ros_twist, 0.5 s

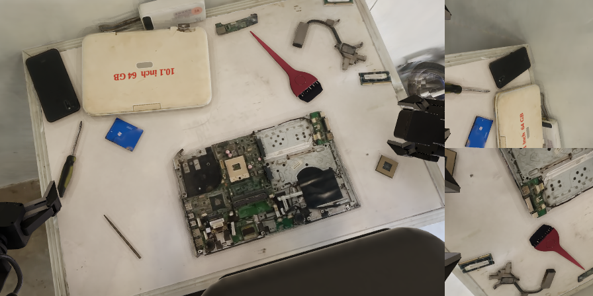R 304 -336 95, 50 14 -85, 81 -42 41, 67. L 364 347 130, 80 -17 -57, -24 -97 -4, 107. Camera 167 47 755, 26 -7 -96, -25 -97 0

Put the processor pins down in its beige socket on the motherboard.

right_twist: {linear: {x: -0.038, y: -0.004, z: -0.017}, angular: {x: -0.35, y: 0.19, z: 0.58}}
right_gripper: {position: 0.051}
left_twist: {linear: {x: 0.000, y: 0.000, z: 0.000}, angular: {x: 0.00, y: 0.00, z: 0.00}}
left_gripper: {position: 0.107}
